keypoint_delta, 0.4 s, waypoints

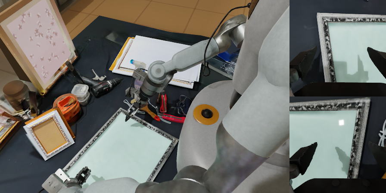R -73 875 623, -44 89 -12, 43 33 84, 92. L -282 877 311, -25 81 53, 66 -26 71, 92. Camera 924, 0 76 65, 100 0 0

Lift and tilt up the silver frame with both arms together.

R499504502500501501500499501 L501505500500501499500501499
